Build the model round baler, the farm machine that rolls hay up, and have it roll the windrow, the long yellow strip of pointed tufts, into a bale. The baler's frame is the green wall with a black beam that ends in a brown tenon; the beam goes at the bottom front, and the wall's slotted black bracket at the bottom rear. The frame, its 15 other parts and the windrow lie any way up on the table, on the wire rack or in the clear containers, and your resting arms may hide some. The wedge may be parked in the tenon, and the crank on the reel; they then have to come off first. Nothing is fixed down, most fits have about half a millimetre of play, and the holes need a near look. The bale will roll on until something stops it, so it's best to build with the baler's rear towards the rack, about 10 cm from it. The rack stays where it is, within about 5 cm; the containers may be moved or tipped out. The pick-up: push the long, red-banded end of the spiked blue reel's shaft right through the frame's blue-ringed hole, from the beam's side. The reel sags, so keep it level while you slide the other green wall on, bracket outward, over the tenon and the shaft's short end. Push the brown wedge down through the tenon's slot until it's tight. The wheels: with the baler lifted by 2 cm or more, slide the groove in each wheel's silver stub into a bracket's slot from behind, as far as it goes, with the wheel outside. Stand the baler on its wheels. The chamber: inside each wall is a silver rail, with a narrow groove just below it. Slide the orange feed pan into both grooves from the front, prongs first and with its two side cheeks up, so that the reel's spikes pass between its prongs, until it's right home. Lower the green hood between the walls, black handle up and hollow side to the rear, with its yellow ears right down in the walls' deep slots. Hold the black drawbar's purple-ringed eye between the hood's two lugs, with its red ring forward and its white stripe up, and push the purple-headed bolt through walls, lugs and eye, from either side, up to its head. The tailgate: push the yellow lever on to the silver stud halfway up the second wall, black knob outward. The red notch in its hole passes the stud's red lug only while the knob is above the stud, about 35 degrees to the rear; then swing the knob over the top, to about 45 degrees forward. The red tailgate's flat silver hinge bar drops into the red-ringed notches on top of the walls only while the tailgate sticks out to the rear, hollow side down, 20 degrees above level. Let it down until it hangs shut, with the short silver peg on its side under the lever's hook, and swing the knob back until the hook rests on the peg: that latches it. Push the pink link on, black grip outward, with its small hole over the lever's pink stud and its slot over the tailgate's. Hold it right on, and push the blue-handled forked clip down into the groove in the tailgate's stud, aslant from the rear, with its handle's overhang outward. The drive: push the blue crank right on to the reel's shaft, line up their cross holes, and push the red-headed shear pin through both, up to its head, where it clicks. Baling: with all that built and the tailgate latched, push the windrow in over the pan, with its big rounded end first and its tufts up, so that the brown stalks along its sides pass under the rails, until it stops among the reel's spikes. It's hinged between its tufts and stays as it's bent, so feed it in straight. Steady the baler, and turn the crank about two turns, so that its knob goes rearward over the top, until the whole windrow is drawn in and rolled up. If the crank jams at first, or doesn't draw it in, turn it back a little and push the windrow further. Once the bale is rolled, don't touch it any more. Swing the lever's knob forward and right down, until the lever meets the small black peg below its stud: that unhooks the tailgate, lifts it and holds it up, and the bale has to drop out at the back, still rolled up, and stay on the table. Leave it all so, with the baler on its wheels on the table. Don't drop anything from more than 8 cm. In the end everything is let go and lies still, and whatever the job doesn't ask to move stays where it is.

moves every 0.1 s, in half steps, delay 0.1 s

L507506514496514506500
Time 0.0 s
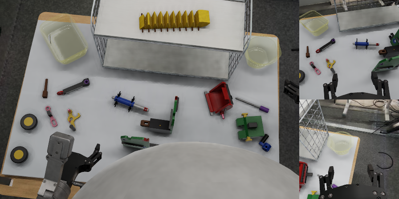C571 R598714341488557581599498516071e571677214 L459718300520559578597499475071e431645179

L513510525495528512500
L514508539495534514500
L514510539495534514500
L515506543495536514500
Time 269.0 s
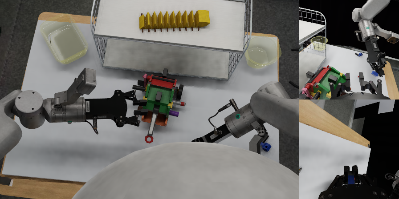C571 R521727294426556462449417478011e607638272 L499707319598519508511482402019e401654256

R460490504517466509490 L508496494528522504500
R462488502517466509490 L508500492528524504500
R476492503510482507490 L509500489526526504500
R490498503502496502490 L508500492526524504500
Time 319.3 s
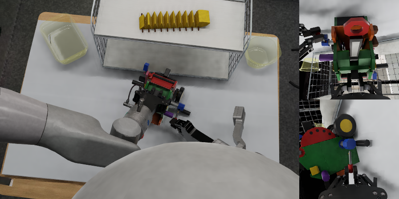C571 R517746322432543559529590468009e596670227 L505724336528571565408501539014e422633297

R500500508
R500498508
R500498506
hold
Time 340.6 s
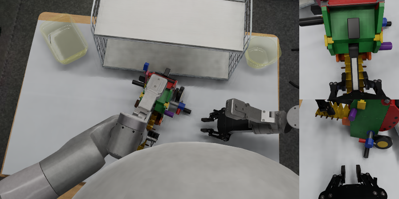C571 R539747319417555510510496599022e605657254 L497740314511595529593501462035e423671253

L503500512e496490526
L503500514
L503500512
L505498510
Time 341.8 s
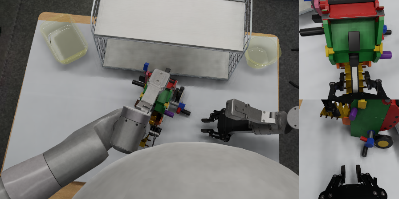C571 R539747319417555510510497599022e605657254 L498739317511595529593501462043e424670257

L495468490
L495466488e482490507
L495458486e481486511
L491448490
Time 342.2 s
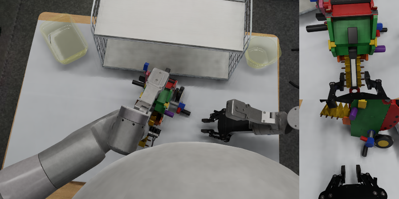C571 R539747319417555510510497599022e605657253 L497733315511595528593501463043e422669257

L502456508506500498500
L512466529512502495500
L518466541514502493484e496486528
L518462541514500493484e496484532
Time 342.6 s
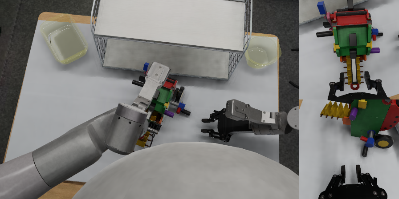C571 R539747319417555510510496599022e605657253 L498725317513594533593501462040e420668259

L514466537512500495489
L514474527508500498500
L511486523508500496500
L509494523510500495500
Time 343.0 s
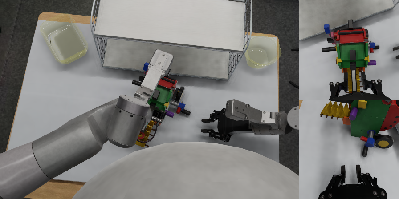C571 R539747319417555510510496599022e605657253 L501719324516590540592500462027e420666263

L505500520508500498500
L507500514506500498500
L505500512
L505502510504500498500
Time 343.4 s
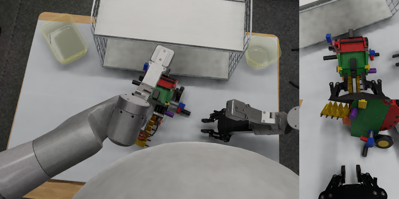C571 R539747319417555510510496599022e605657253 L502719328518588544592501462027e420666264

L507500512506500498500
L505502510
L502502508504500498500
L502500504
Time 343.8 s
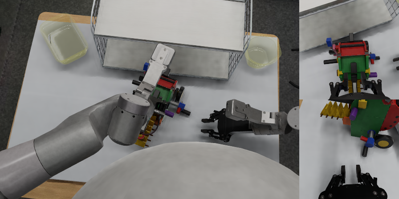C571 R539747319417555510510496599022e605657253 L503719331519586547592501462027e420666264

hold
hold
hold
L504510502
L504518508
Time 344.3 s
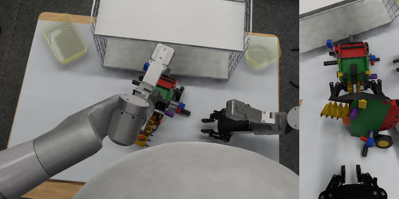C571 R539747319417555510510496599022e605657253 L503719331520586548592500462027e420665264

L502514506
L502510508
L504512508498498500500
L504512508
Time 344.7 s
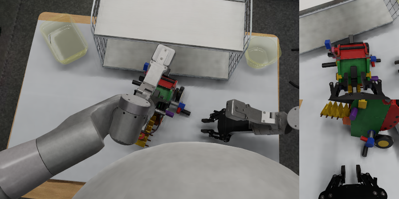C571 R539747319417555510510496599022e605657253 L504722332519586547592500462027e421666264

L504510508
L502506508
L502506506
L502508508
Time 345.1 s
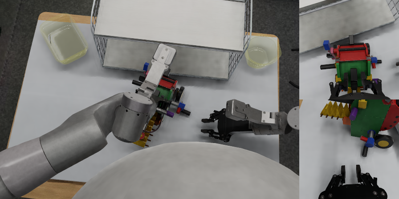C571 R539747319417555510510496599022e605657253 L505724333519586547593500462027e422666265

L502510508
L502506506502500500473e506506494
L502500502502500500473e504506492
L500502498498500500484
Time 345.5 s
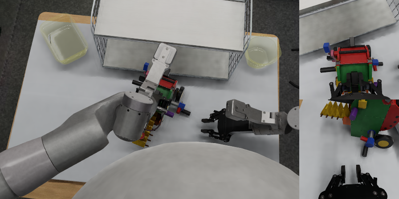C571 R539747319417555510510496599022e605657253 L505725334519586548593501462015e423666265

L500502498498500500488
L500502498500500500488
L500502498500500500488
hold
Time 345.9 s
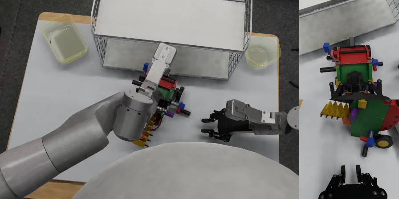C571 R539747319417555510510496599022e605657253 L505725334519586548593500463014e423667265

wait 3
L502500492500496500490
L503498484500492500490
L506498470500488500490
L510498459500484500490
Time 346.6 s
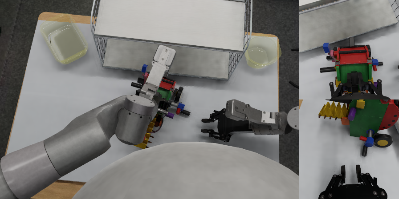C571 R539747319417555510510496599022e605657253 L505725332516586549594501467014e424668263

L513500453500482498490
L513500455500482498490
L512500463498488498490e529524454
L512498469498490498490e529522454
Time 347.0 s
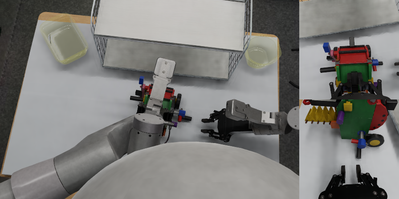C571 R539747319417555510510496599022e605657253 L506725325510585551598501479014e428672256

L508500473498490498490
L507500480500492498490
L505498484500492500490
L505498488e522512467
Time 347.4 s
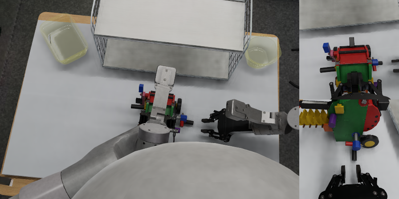C571 R539747319417555510510496599022e605657253 L506725320506586551599501486014e433675250

L507500490500496498490e526512460
L505500488500494498490
L507500486500496498490
L505500488500496498490
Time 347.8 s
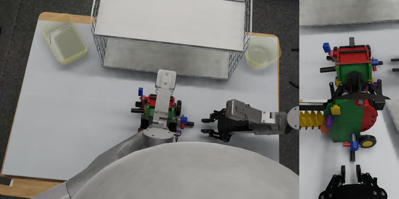C571 R539747319417555510510496599022e605657253 L507725318505586552599501490014e437677244

L504502492e524508465
L504502496e528508460
L504504496
L502502498
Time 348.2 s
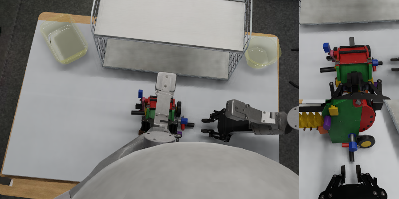C571 R539747319417555510510496599022e605657253 L507725317504585552600501491014e439678239

hold
L504502498
L504502498
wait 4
R490506505
R478514507502498500500
R469516510
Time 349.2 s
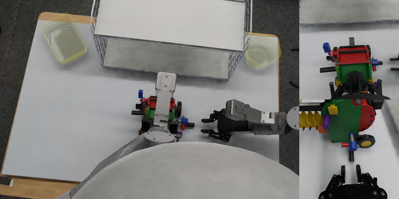C571 R539748319417556510510496599022e604658254 L507725317504585552600500491014e440678239

R471514510
R477510509
R480508507
R486506505
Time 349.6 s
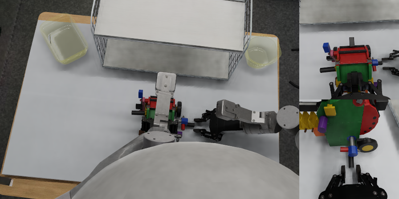C571 R534751320417555510509496600022e599660256 L507725317504585552600500491014e440678239

R488506505
R486508505
R484508505
R486506503
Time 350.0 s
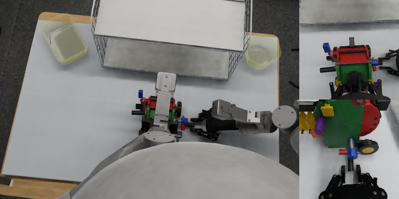C571 R532753321417555510509496600022e597661257 L507725317504585552600500491014e440678239

R492502502502500500477
R496500502502500500477
R496498500500500502487
R498500500500500502489
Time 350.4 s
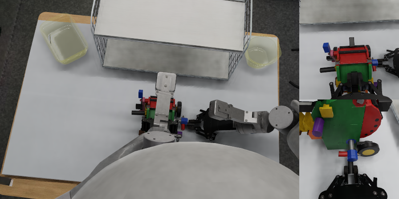C571 R530753321417555510509495599011e596661258 L507725317504585552600500491014e440678239

R498500500500500500489
R496498500500500500489
hold
hold
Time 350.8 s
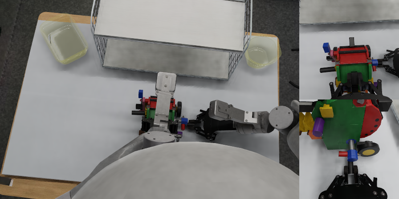C571 R530753321417555510509495599011e596661258 L507725317504585552600500491014e440678239

hold
hold
R500500492
R501500482
R499492480
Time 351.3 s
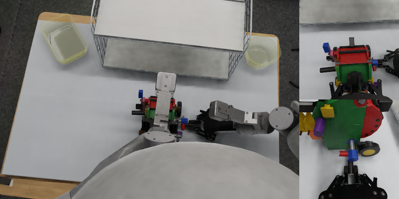C571 R530753320417555511509495599011e597661257 L507725317504585552600500491014e440678239

R499486482
R499482488
R500480494
R500480500
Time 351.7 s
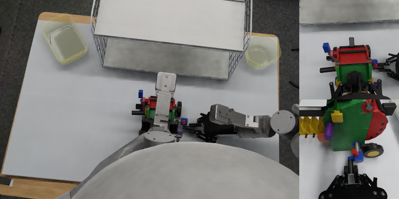C571 R530751318417555510509495599011e601660254 L507725317504585552600500491014e440678239

R500480502
R500482506
R499484510
R499484512
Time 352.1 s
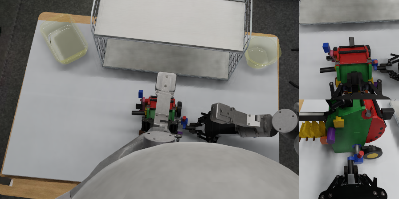C571 R530748317417556510509495600011e603658253 L507725317504585552600500491014e440678239

R499484514
R499484516
R499484516
R499484518
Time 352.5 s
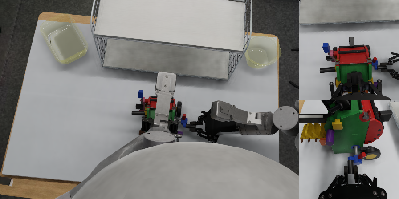C571 R531747318418556509508496600011e604658254 L507725317504585552600500491014e440678239

R499484518
R499486520
R501486520
R501486522
